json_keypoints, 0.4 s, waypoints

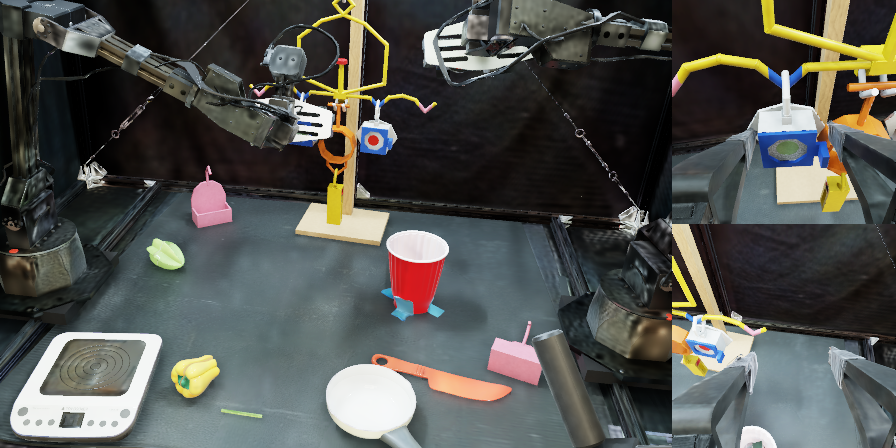R 145 -182 384, 89 9 -45, 14 -99 8, 54. L 222 78 257, 97 -9 -24, -10 -100 0, 53. Camera -808 -98 618, 88 9 -47, 12 -99 4
{"right": {"points": [38.6, -192.4, 438.5, 139.9, -145.3, 381.4, 150.4, -217.8, 387.4]}, "left": {"points": [106.3, 89.2, 285.7, 218.6, 41.3, 257.0, 225.9, 114.4, 257.2]}}

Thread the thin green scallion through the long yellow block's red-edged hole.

{"right": {"points": [38.6, -192.5, 438.6, 140.0, -145.6, 381.6, 150.3, -217.8, 387.5]}, "left": {"points": [64.9, 94.8, 300.9, 177.1, 46.7, 271.6, 184.4, 119.9, 271.7]}}
